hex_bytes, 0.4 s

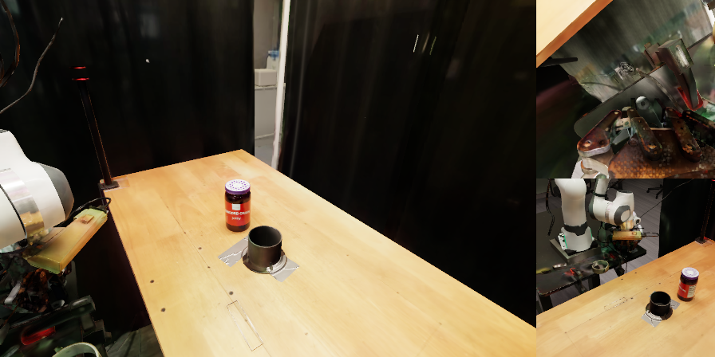R -401 478 348, 0 100 0, 1 0 -100, 35. Camera 472, 2 47 88, 100 -5 0

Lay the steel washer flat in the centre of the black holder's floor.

7FF7F580181280480CFE9
